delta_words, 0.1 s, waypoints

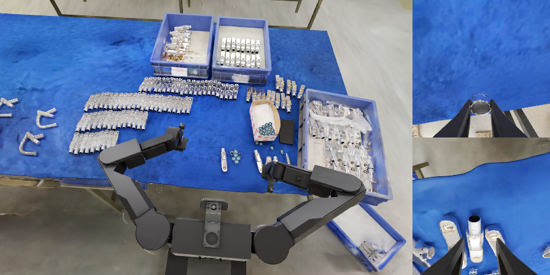R 343 1146 452, 1 99 15, -97 -2 22, 37. L -132 1090 582, 8 100 2, 97 -7 -24, 23. Camera 1220, 1 86 52, 100 -1 0

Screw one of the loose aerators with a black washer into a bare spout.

R right 3 down 12 near 1 tipnear 1 tipright 2 open 1 L left 8 down 4 away 4 tipnear 2 ccw 1 tipleft 4 close 8
